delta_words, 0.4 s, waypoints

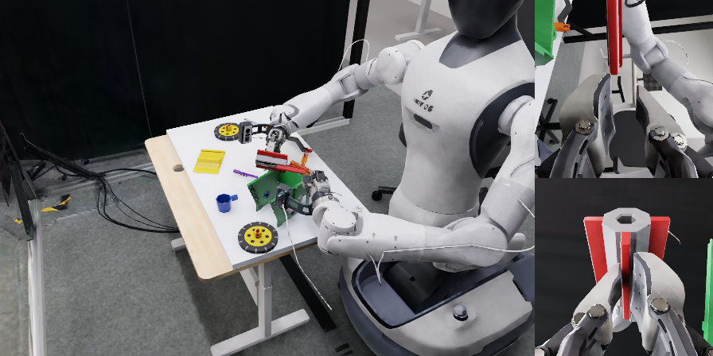R 5 744 1024, -20 -12 -97, -10 99 -10, 6. L 127 745 941, -16 3 99, 9 -99 5, 15. Camera 971, 0 63 78, 100 0 0

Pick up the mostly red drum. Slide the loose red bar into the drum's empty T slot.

R right 1 tipaway 0 close 6 L right 7 down 1 away 10 cw 1 close 15
